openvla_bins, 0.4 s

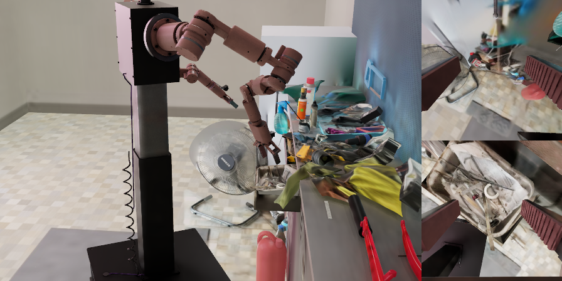R 248 80 2052, 36 79 49, 52 27 -81, 80. L 125 -194 2732, 68 52 51, 37 36 -86, 81. Base. Camera 928, 0 -94 -34

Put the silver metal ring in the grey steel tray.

done
